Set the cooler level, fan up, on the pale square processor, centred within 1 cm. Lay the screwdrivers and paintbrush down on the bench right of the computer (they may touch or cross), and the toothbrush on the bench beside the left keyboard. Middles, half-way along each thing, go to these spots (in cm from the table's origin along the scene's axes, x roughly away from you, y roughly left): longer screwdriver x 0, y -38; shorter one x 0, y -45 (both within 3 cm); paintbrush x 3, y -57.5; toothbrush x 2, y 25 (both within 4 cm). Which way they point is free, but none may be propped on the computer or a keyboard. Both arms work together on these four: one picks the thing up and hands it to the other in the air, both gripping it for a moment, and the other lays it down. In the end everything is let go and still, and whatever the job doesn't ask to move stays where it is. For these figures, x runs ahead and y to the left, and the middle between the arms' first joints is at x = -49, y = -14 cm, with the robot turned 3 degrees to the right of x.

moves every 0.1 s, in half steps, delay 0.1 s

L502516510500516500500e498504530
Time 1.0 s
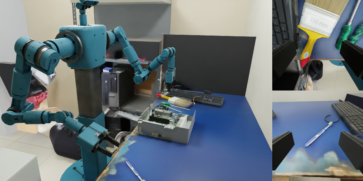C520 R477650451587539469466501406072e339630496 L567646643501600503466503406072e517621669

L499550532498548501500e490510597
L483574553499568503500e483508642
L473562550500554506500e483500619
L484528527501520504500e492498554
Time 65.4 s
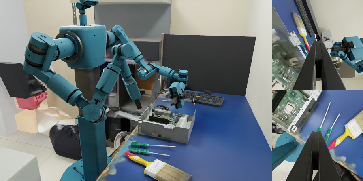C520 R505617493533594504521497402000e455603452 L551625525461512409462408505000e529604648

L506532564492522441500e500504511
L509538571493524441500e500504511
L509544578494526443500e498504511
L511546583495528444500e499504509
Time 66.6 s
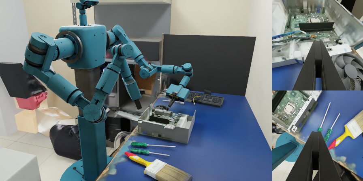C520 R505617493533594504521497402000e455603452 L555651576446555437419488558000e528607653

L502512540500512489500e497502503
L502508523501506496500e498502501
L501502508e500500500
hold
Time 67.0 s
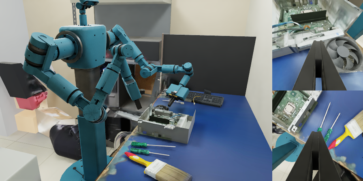C520 R505617493533594504521497402000e455603452 L556653584445559441424494564000e528607654

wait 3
L500502500
L499504498
L499506498
L499506498
L499504498
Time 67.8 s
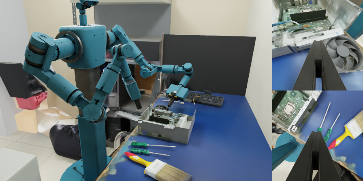C520 R505617493533594504521497402000e455603452 L556654584445559441424494564000e528607654

L499504498
L500506500
L500504500
L497504499
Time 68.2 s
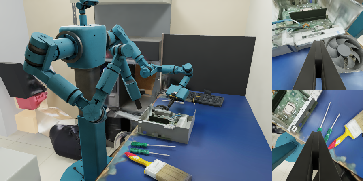C520 R505617493533594504521497402000e455603452 L556655584445559441424494564000e528607654

L499504498
L499506498
L499506498
L499504498
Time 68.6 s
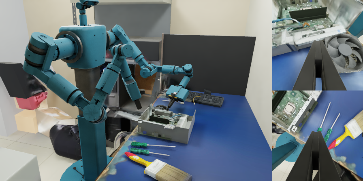C520 R505617493533594504521497402000e455603452 L556656584445559441424494564000e528607654

L500504500
L500504500
L497506499
L497506499
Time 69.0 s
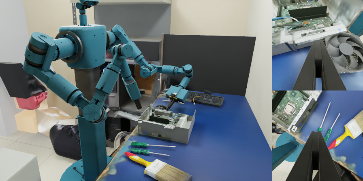C520 R505617493533594504521497402000e455603452 L556657584445559441424493564000e528607654

L499504498
L499504498
L499504498
L499506498
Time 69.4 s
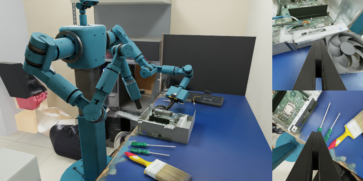C520 R505617493533594504521497402000e455603452 L556658583445559441423494564000e528607654

L500506500
L500504500
L499504498
L497504499
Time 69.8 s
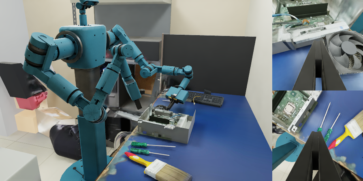C520 R505617493533594504521497402000e455603452 L556659583445559441423493564000e528607653

L498504501
L498506501
L500506500
L500504500
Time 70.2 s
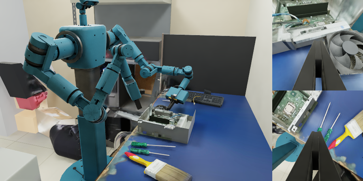C520 R505617493533594504521497402000e455603452 L556660583445559441423494564000e528607653

L500504500
L500506500
L499506503
L498504501
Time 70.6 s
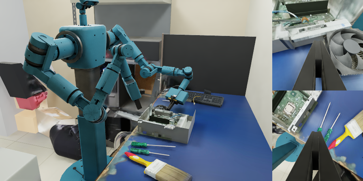C520 R505617493533594504521497402000e455603452 L555661583445559441424494564000e528607653

L500504500
L500506500
L500506500
L498504501
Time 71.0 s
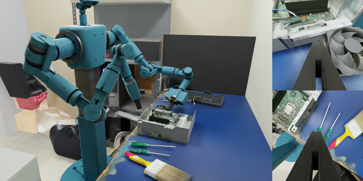C520 R505617493533594504521497402000e455603452 L555662583445559441424494564000e528607653

L498504501
hold
L499502503
L499504503
L496504501
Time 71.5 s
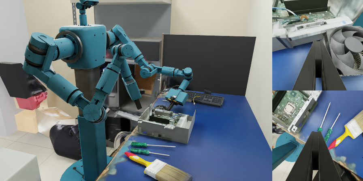C520 R505617493533594504521497402000e455603452 L555662583445559441424494564000e528607653

L496504501
L497504503
L497504503
hold
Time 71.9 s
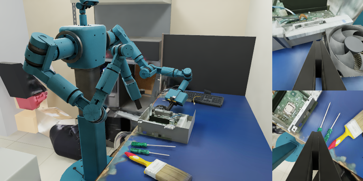C520 R505617493533594504521497402000e455603452 L554663583445559441424494564000e527608654

L499502503
L497500503
L495500504
L497500503
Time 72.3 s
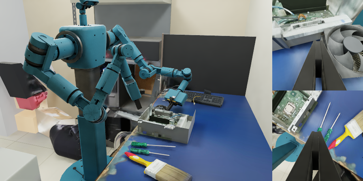C520 R505617493533594504521497402000e455603452 L554663584445559441424494564000e526609654

L497502503
L497502503
L495500504
L497500503
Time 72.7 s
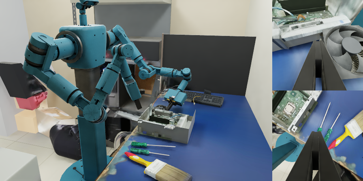C520 R505617493533594504521497402000e455603452 L553663584445559441424494565000e525610654

L497502503
L495500504
L496500506
L498502505
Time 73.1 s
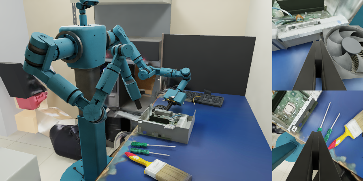C520 R505617493533594504521497402000e455603452 L552663585445559441424494565000e525611655

L497502503
L497500503
L498500505
L498502505
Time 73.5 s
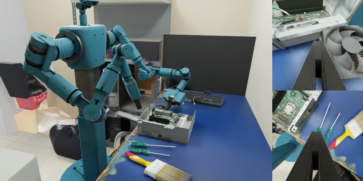C520 R505617493533594504521497402000e455603452 L552663585445559441424494565000e524612655

L497502503
L495500504
L496500506
L498502505
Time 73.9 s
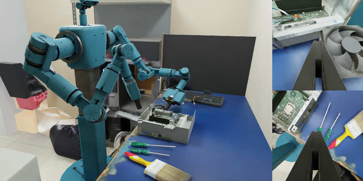C520 R505617493533594504521497402000e455603452 L551663586445559441424494565000e523613656

L497502503
L497500503
L498500505
L498502505
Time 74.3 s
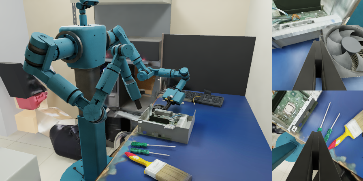C520 R505617493533594504521497402000e455603452 L550663587445559441424494565000e522614657

L497502503
L495500504
L496500506
L498502505
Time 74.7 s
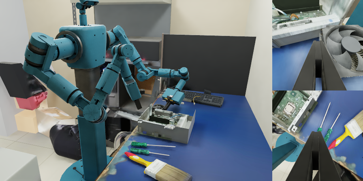C520 R505617493533594504521497402000e455603452 L550663588445559441424494565000e522615657

L497502503
L497500503
L497500503
L496500506
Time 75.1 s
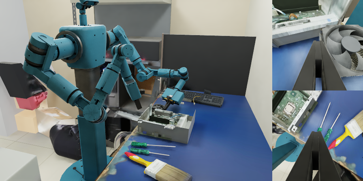C520 R505617493533594504521497402000e455603452 L549663588445559440424494564000e521616658

L496500506
L497502503
L497502503
L498500505
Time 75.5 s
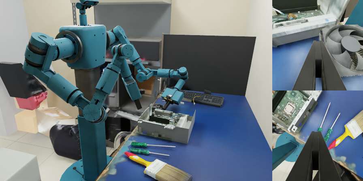C520 R505617493533594504521497402000e455603452 L549663589445559440424494564000e520617658

L497500503
L497502503
L498502505
L496500506
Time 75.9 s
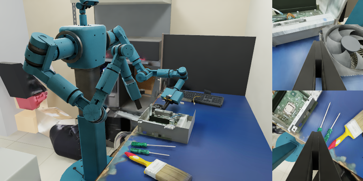C520 R505617493533594504521497402000e455603452 L548663590445559440424494564000e520617659

L497500503
L497502503
L498502505
L498500505
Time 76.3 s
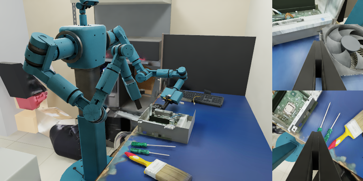C520 R505617493533594504521497402000e455603452 L547663591445559440424494564000e519618659

L497500503
L495502504
L497500503
L498500505
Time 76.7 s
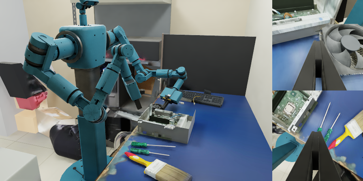C520 R505617493533594504521497402000e455603452 L547663592445559440424494564000e518619660

L498500505
L497502503
L497502503
L496500506
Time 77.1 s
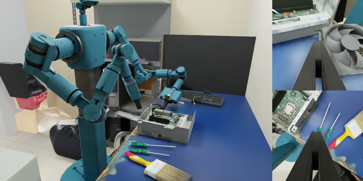C520 R505617493533594504521497402000e455603452 L546663592445559440424494564000e518619660

L496500506
L498500501
L503500497
L503500497
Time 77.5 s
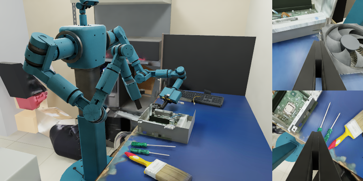C520 R505617493533594504521497402000e455603452 L546663593445559440424494564000e517620661

L504500499
L504500499
L503500497
hold
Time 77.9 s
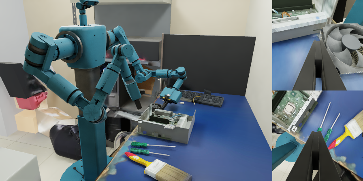C520 R505617493533594504521497402000e455603452 L546663593445559441424494564000e518620661

hold
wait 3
R506508517502498499500e500504506
R520524556505494496500e498516524
R531544608509488490500e497528546
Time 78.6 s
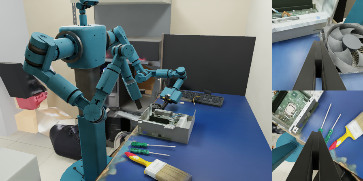C520 R506618496534594506523498403000e455605453 L546663593445559441424494564000e518619661

R532560654515484488500e495538562
R525564680517482488500e493542575
R512558691519480487500e491540580
R496546682519482487500e488536572
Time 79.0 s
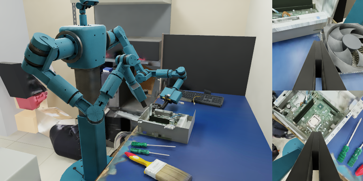C520 R513630529542588521534506406000e454612465 L546663593445559441424494564000e518619661

R487532647516484490500e488526560
R487518594511490494500e490516538
R494508536e497506514
R498502505
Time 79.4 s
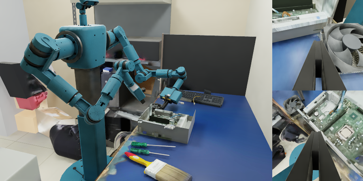C520 R512636555545583533543512411000e452616476 L546663593445559441424494564000e518619661

hold
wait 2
R504502511499494498500e503498503
R514510540495482491500e511492513
R526520571488468483500e519486523
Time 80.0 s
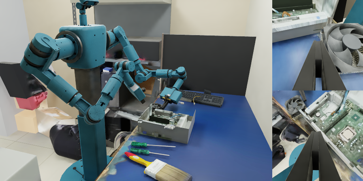C520 R512636558545582534547511412000e453616477 L546663593445559441424494564000e518619661

R530528600482456474500e526480535
R532536618480446467500e526476542
R530542625475440460500e528474547
R527546622474440456500e527472550
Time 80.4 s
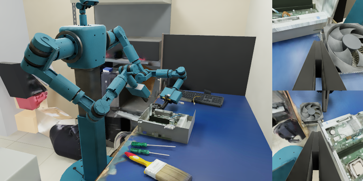C520 R519643580549577540575487435000e457612485 L546663593445559441424494564000e518619661

R520548614472440457500e525472551
R516546598472446459500e522472549
R512538581478454461500e518476543
R508528559483464470500e512482532
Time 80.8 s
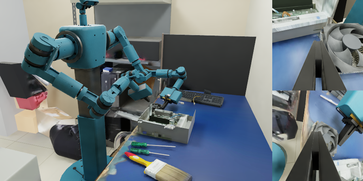C520 R524652603554569548584452476000e462607494 L546663593445559441424494564000e518619661

R505516532488478483500e507490519
R502506512495492493500e503496508
hold
hold
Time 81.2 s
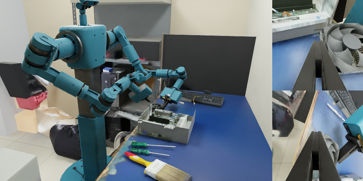C520 R524655609554567551580441491000e463605498 L546663593445559441424494564000e518619661

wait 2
R502512499 L499502498495498504500
R504524501501498502500 L501504496489498506500
R506526500 L501504496490498508500
R506520500501498502500 L499502498494498506500
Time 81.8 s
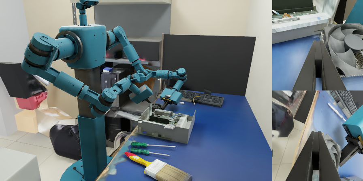C520 R525658610554566552580441491000e463605498 L546664592444554438424494564000e518619661

R504520499e504494499
R501520497
R501518497 L500502500
R502514499
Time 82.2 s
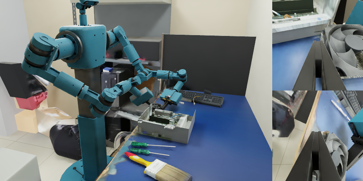C520 R526662610553567553581442492000e463605498 L546664592443552436423494564000e519619661

R504512499 L498500501
R505512496 L498502501
R505510496
R503504497 L495500504
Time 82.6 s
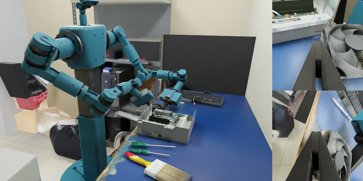C520 R527664610553566553581442492000e463605499 L546664592443552436423494564000e518619661

R503502497 L491500505
R503502497 L491500505
R503500497e508490497 L491500505
R503500497e508490497 L493500505
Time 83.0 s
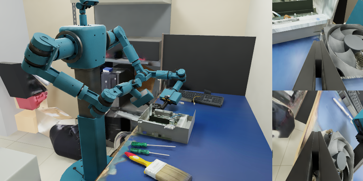C520 R526664610552566554581442492000e463605499 L546664592444552436423496563000e517620661

R503500497 L493500505
R503500497 L493500505
R503500497 L493502505
R502502495 L493500505
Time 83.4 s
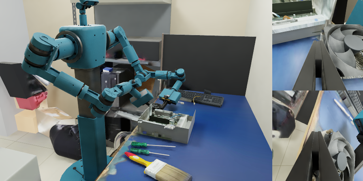C520 R526664610552566554582443492000e464604498 L545664593445552435423496563000e516621662

R504500494 L493500505
R505500496 L495502504
R506498494 L500498500
R510496492 L504496499
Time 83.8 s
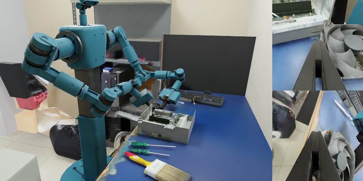C520 R525664611551566554582443492000e464604498 L544664593445552435422496563000e515622662

R512496491 L504494499
R512494491 L504494499
R508496493
R506500494
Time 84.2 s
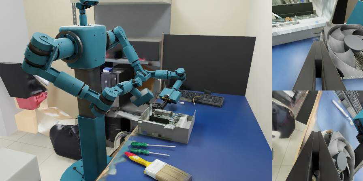C520 R526663610551566555582443492000e465603498 L545662593445552435422496563000e516621662

R504502494
R504502494
R506502494
R506500494
R504502494
R504502494
R510470503497496499500 L509468512500492500500
R516440514497492499500 L519438523502486499500
R513422506499490496500 L516426520504482499500
R506420494499490496500e515476477 L506424511504478499500
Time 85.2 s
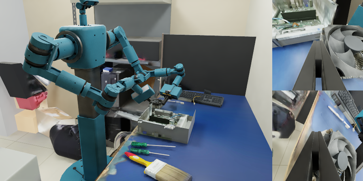C520 R528655612549567556582443496000e468598497 L548653596450553432418496557000e514622663

R500422477499492496500e507492466 L496428495503480497500
R493428469501496496500 L490430484503482497500
R486442450500502494500 L482444462504488499500
R481454437498506494500 L476456445504494501500
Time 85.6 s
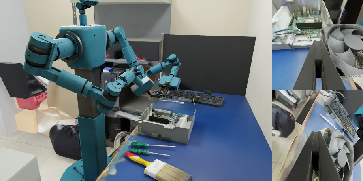C520 R525639607548565558580440501000e470595491 L548638595461556427410495544000e510625661

R488474449499506496500e480532467 L479474452504500501500
R496490465499506498500e475540484 L486490467
R494498472500506500500 L489496474
R496496472499506498500 L487496475502504499500e504498501
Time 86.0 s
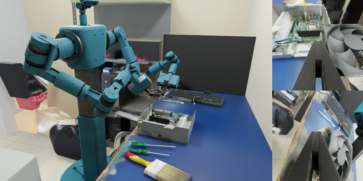C520 R522635598552565556579439498000e467599484 L545634586462558428410495543000e509625654

R496496472499506498500 L486494473e508498504
R495496474499506498500 L488496479
R497498474499506498500e485520488 L490498478503502501500
R497500474499506498500e483522487 L489500474
